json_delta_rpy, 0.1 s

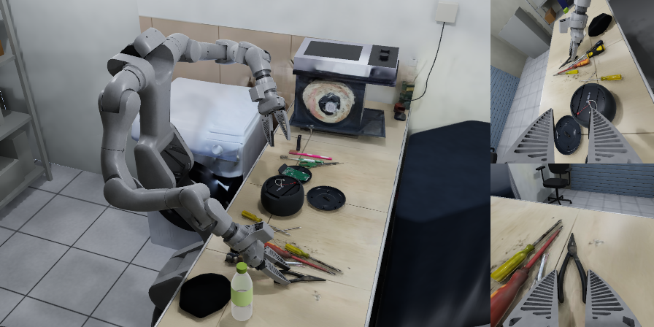R 618 -347 21, 69 19 -70, 27 -96 0, 52. L 459 78 245, 47 -57 -67, -82 0 -57, 64. Camera 893 -1461 1230, -29 77 -56, 94 35 0

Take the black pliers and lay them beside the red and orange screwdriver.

{"right": {"position": {"x": 0.4, "y": -0.5, "z": 0.7}, "grip": 0.57}, "left": {"grip": 0.55}}
